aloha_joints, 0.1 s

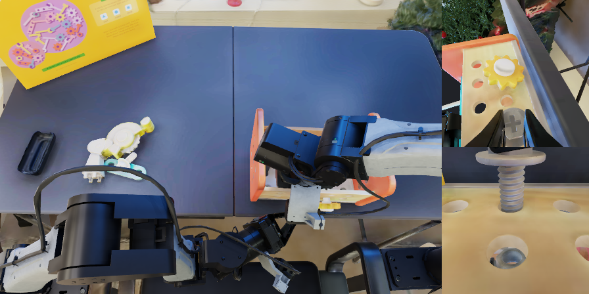R joints 66 99 69 -53 20 -112, 188 -120 73, 37 -4 -93, 7 100 -2, 32. L joints -87 135 50 78 -25 102, 102 -109 36, 47 -87 -10, 18 21 -96, 19. Camera -71 52 670, 48 -3 -88, -4 -100 1
[-1.514, 2.355, 0.878, 1.367, -0.434, 1.788, 0.20, 1.153, 1.731, 1.204, -0.922, 0.358, -1.947, 0.32]

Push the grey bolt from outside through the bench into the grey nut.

[-1.492, 2.348, 0.888, 1.355, -0.424, 1.783, 0.00, 1.153, 1.731, 1.204, -0.922, 0.358, -1.947, 0.22]
